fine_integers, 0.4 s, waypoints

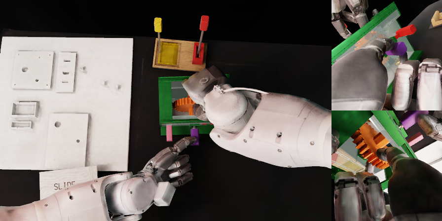R 475 -20 126, 0 0 -100, -98 -18 0, 14, tips -40 -86 194, -37 -105 193, -20 -78 101, 0 -78 92, 18 -85 81. L 384 -22 89, 51 -82 24, 0 -28 -96, 18, tips -45 84 193, -44 111 193, -20 76 99, 0 77 93, 18 84 83. Camera 248 51 965, 24 0 -97, 0 -100 0
47536,-2026,12645,24094,-20126,77,1442,-3982,-8596,19438,-3698,-10458,19348,-1984,-7751,10059,-19,-7795,9227,1821,-8488,8086,38439,-2232,8851,-6091,16508,-22059,1829,-4505,8426,19300,-4355,11104,19325,-2017,7584,9885,-39,7685,9307,1838,8355,8267

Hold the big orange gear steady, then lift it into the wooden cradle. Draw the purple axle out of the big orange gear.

47523,-2036,12615,24125,-19938,-64,161,-3982,-8596,19438,-3698,-10457,19348,-1984,-7750,10059,-19,-7796,9226,1821,-8488,8086,33866,-2355,8881,-6065,16572,-22013,352,-4490,8407,19311,-4345,11079,19316,-2016,7584,9885,-39,7685,9307,1838,8355,8267
